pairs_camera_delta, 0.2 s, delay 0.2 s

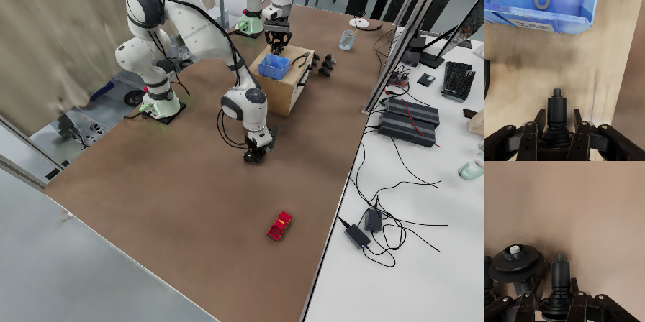R 51 -21 1021, 2 58 82, -27 79 -55, 41. L 187 -598 1174, 3 56 83, -95 -24 19, 42. Camera 858, -2 -57 -82

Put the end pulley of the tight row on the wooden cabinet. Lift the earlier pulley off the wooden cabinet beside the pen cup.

R: position x=+5 y=+9 z=+6 rotation rx=+0.0 ry=+0.0 rz=+0.0 grip=-39 | L: position x=+2 y=+8 z=+2 rotation rx=-0.7 ry=-0.4 rz=-0.1 grip=-40
